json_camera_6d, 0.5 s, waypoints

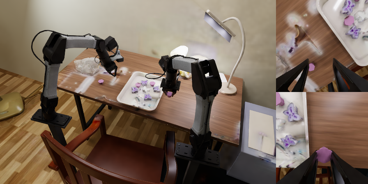R 182 11 1182, 6 65 76, 95 19 -24, 32. L -164 -127 1307, 25 61 75, 53 57 -63, 62. Camera 872, 2 -75 -66
{"right": {"position": [0.182, 0.011, 1.182], "rotation": [0.299, -0.739, 0.603, 0.952, 0.193, -0.236], "gripper": 0.032}, "left": {"position": [-0.164, -0.127, 1.307], "rotation": [0.812, -0.556, 0.179, 0.527, 0.565, -0.634], "gripper": 0.062}}

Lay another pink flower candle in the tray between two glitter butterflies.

{"right": {"position": [0.128, -0.025, 1.214], "rotation": [0.475, -0.704, 0.528, 0.876, 0.323, -0.359], "gripper": 0.022}, "left": {"position": [-0.243, -0.129, 1.316], "rotation": [0.878, -0.478, -0.004, 0.330, 0.612, -0.719], "gripper": 0.062}}
